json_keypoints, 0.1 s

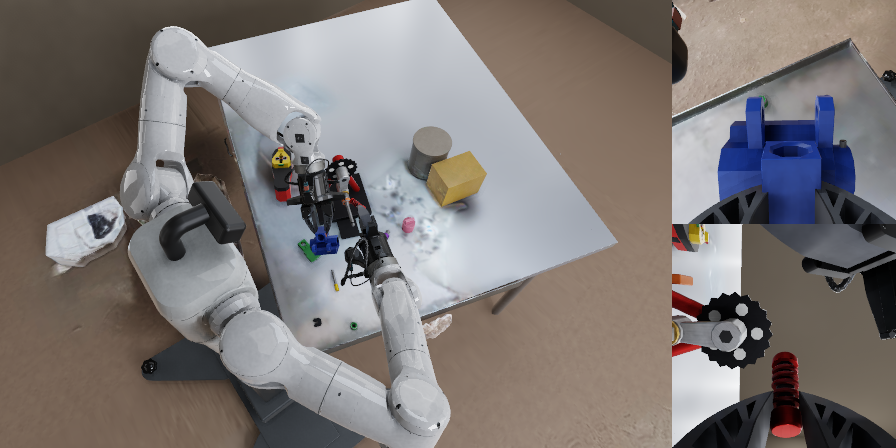R 404 -8 242, 33 94 -3, -6 5 100, 15. L 290 21 214, -25 -60 -76, -79 58 -20, 25. Camera -6 -449 1199, 30 41 -86, 81 -59 0
{"right": {"points": [364.2, -121.0, 245.1, 405.3, -8.8, 224.4, 403.1, -7.0, 259.4]}, "left": {"points": [320.0, 93.0, 304.9, 272.4, 33.9, 209.3, 307.9, 7.6, 218.4]}}

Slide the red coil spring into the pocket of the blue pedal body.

{"right": {"points": [359.3, -123.1, 254.7, 396.8, -9.3, 242.5, 394.2, -8.1, 262.3]}, "left": {"points": [316.4, 103.9, 299.9, 279.3, 31.1, 211.5, 295.9, 20.7, 215.3]}}
